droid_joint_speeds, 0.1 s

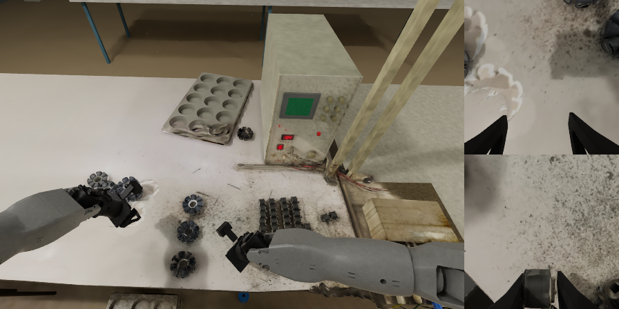R joints -43 -33 92 100 -83 -44 -39, 401 42 56, 21 24 -95, 73 -68 -1, 28. L joints 47 71 -84 -90 53 31 18, 519 410 106, 28 -25 -93, -67 -74 0, 55. Torso joints -44. Base. Camera 155 59 861, 65 0 -76, 1 -100 0

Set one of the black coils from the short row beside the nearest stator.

[0.03, 0.11, -0.03, 0.00, -0.07, 0.00, -0.20, 1.00, 0.00, 0.00, 0.00, 0.00, 0.00, 0.00, 0.00, 0.38, 0.000, 0.000, 0.000, 0.01]
